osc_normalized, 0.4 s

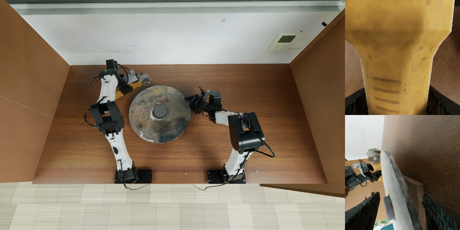R 424 -56 73, 46 79 -40, -23 -33 -92, 60. L 535 325 66, 34 -13 -93, -81 -54 -22, 61. Camera 10 31 897, 37 1 -93, 0 -100 -1

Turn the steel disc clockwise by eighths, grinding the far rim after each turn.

[0.070, 0.006, -0.017, -0.010, 0.036, 0.040, -0.30, 0.006, 0.003, 0.012, 0.002, -0.004, 0.001, 0.58]
